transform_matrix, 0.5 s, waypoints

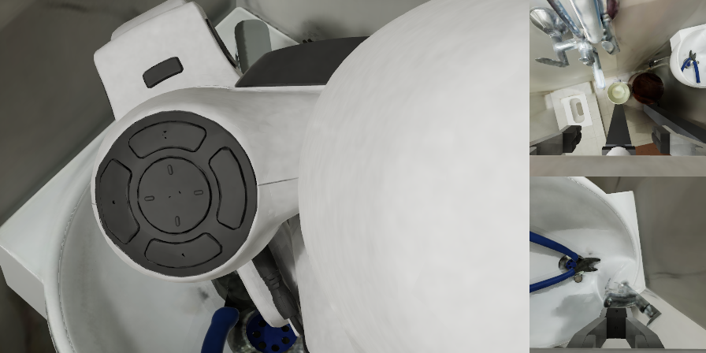R 551 -204 95, 40 -44 -80, 86 -12 50, 0. L 324 254 315, -1 2 -100, -3 -100 -2, 78. Camera 207 70 771, 40 -35 -85, -64 -77 1
right matrix: 0.313 0.860 0.402 0.551 0.891 -0.120 -0.438 -0.204 -0.329 0.495 -0.804 0.095; gripper: 0.000
left matrix: 0.999 -0.033 -0.013 0.324 -0.033 -0.999 0.019 0.254 -0.013 -0.019 -1.000 0.315; gripper: 0.078

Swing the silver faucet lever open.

right matrix: 0.581 0.712 0.395 0.603 0.778 -0.342 -0.528 -0.212 -0.240 0.614 -0.752 0.115
